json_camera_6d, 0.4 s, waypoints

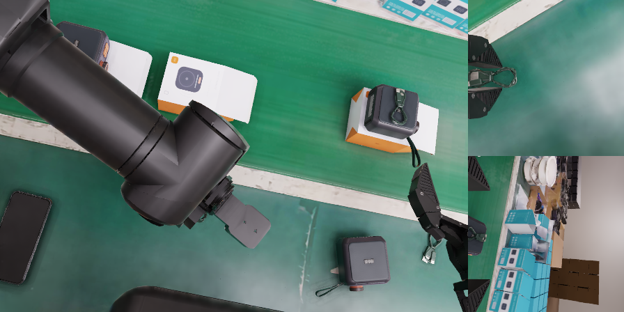R 332 -1 661, -9 -89 45, 99 -4 13, 108. L -79 90 784, -14 21 97, -64 72 -25, 27. Camera 845, 15 -21 -97
{"right": {"position": [0.332, -0.001, 0.661], "rotation": [0.096, -0.455, -0.885, 0.991, -0.039, 0.127], "gripper": 0.108}, "left": {"position": [-0.079, 0.090, 0.784], "rotation": [0.753, 0.657, -0.028, -0.641, 0.725, -0.252], "gripper": 0.027}}

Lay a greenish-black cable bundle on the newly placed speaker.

{"right": {"position": [0.332, -0.001, 0.661], "rotation": [0.096, -0.455, -0.885, 0.991, -0.039, 0.127], "gripper": 0.108}, "left": {"position": [-0.077, 0.083, 0.759], "rotation": [0.753, 0.658, -0.029, -0.642, 0.724, -0.251], "gripper": 0.020}}
